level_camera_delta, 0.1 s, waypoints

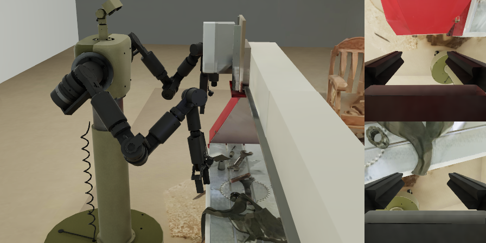R 79 764 1381, 15 97 -20, -29 -15 -94, 78. L 108 741 2187, -4 100 -2, -8 -2 -100, 78. Camera 855, 0 34 94, 100 0 0

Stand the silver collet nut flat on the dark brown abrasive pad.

R579520540485514458500 L499501502500500500500
